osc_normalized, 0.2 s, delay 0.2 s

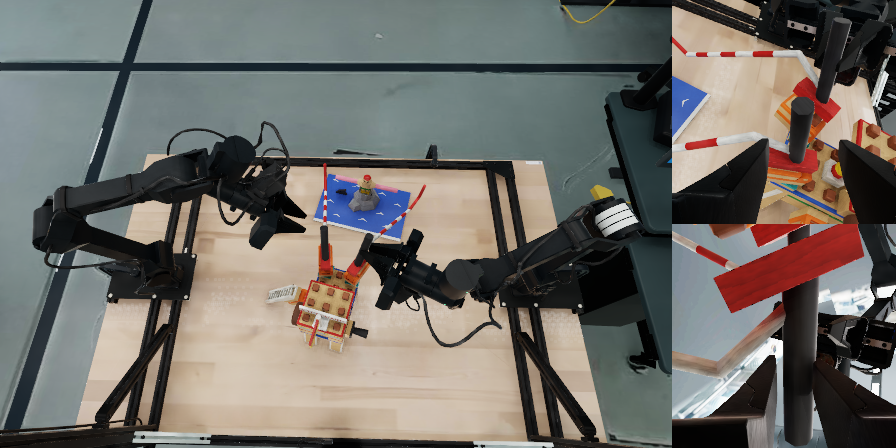R -12 -41 274, 45 89 -1, -83 42 36, 16. L 36 97 305, -18 -83 -53, -92 -5 39, 38. Camera -307 13 1034, 42 1 -91, 2 -100 0

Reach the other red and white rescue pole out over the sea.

[0.002, 0.001, -0.002, 0.005, 0.001, -0.005, 1.00, 0.000, 0.000, 0.000, 0.000, 0.000, 0.000, 0.05]
